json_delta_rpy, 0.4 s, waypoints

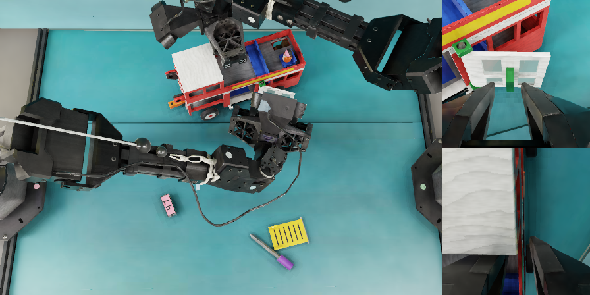R 271 9 104, -3 -5 -100, 95 32 -4, 15. L 167 -93 69, 84 -23 -48, -26 -97 0, 21. Camera -149 8 809, 29 1 -96, 0 -100 -1

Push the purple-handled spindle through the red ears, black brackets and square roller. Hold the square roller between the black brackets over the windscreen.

{"right": {"position": {"x": 0.0, "y": 0.0, "z": -0.2}, "rotation": {"roll": 0.3, "pitch": 0.1, "yaw": 0.2}, "grip": 0.25}, "left": {"position": {"x": -22.8, "y": 15.2, "z": 6.1}, "rotation": {"roll": 6.3, "pitch": 1.2, "yaw": -3.3}, "grip": 0.36}}
